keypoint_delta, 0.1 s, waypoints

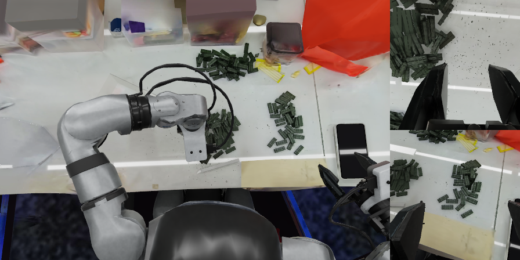R 312 510 15, -27 59 76, 95 3 31, 80. L -9 620 102, -2 100 -8, -99 -2 -12, 39. Camera 711, 0 99 17, 100 0 0

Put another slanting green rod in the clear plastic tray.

R500500500500500500500500500 L548510480509501495499499505
